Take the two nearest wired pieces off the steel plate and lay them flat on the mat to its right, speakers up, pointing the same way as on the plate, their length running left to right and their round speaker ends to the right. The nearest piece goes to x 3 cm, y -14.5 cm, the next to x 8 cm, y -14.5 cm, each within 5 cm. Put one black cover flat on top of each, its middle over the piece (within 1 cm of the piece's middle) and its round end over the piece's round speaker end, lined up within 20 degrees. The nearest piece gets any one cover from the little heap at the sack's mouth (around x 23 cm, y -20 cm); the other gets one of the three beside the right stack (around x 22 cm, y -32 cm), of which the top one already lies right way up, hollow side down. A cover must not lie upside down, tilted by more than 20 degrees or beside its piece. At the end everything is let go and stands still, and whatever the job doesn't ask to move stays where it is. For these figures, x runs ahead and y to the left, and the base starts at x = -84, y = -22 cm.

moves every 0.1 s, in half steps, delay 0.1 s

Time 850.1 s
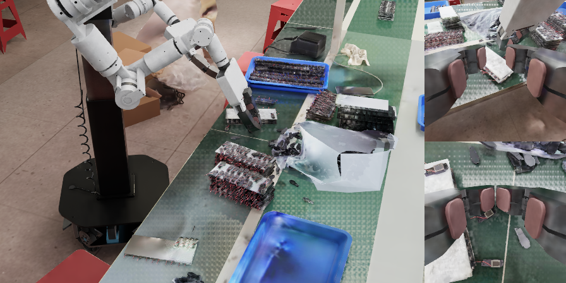C534 R541776684546588488472502404012e422719675 L508739730566546441432504427045e379726843 E500528

hold
hold
hold
hold
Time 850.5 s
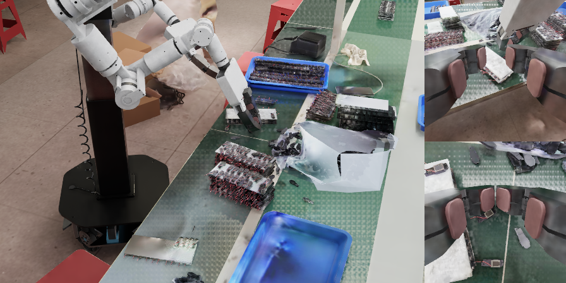C534 R541776684546588488472502404012e422719675 L508739730566546441432504427045e379726843 E500528

hold
hold
hold
hold
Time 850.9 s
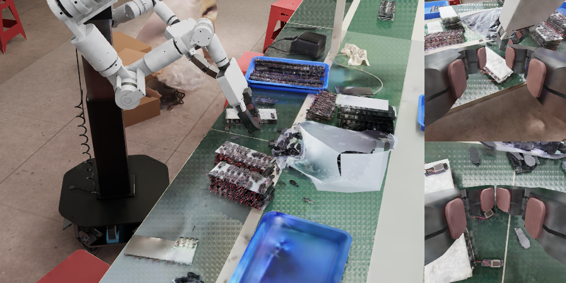C534 R541776684546588488472502404012e422719675 L508739730566546441432504427045e379726843 E500528

hold
hold
hold
hold
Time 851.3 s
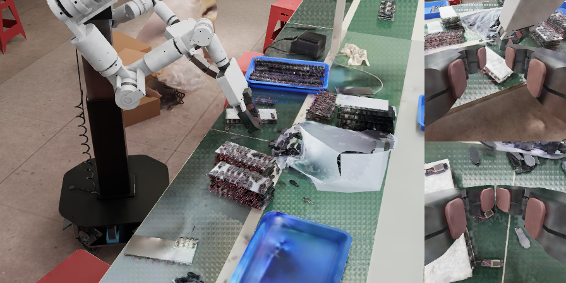C534 R541776684546588488472502404012e422719675 L508739730566546441432504427045e379726843 E500528

hold
hold
hold
hold
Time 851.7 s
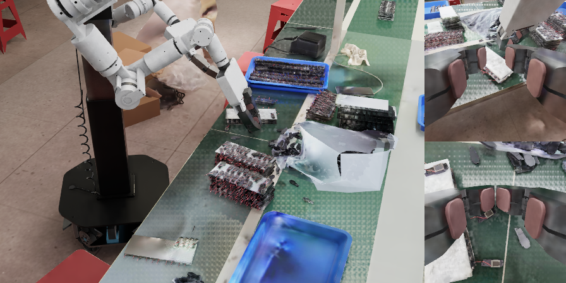C534 R541776684546588488472502404012e422719675 L508739730566546441432504427045e379726843 E500528

hold
hold
hold
hold
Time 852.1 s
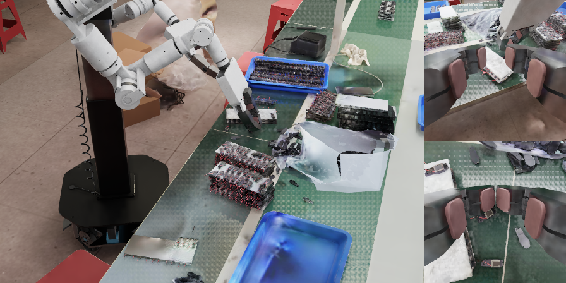C534 R541776684546588488472502404012e422719675 L508739730566546441432504427046e379726843 E500528

hold
hold
hold
hold
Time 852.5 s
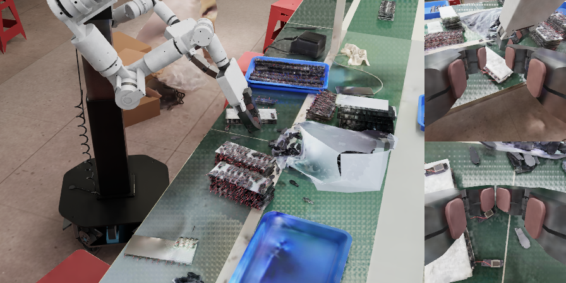C534 R541776684546588488472502404012e422719675 L508739730566546441432504427046e379726843 E500528

hold
hold
hold
hold
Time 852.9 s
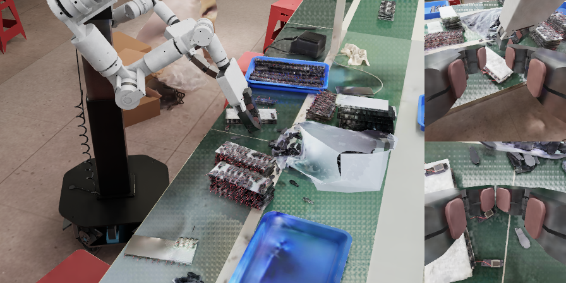C534 R541776684546588488472502404012e422719675 L508739730566546441432504427046e379726843 E500528

hold
hold
hold
hold
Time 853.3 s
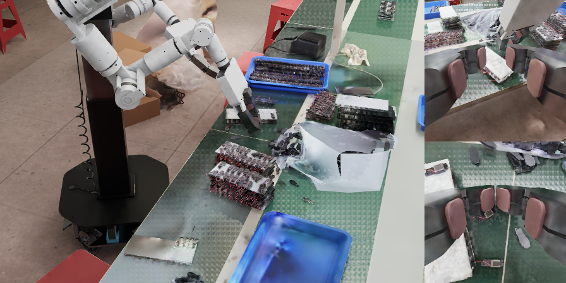C534 R541776684546588488472502404012e422719675 L508739730566546441432504427047e379726843 E500528

hold
hold
hold
hold
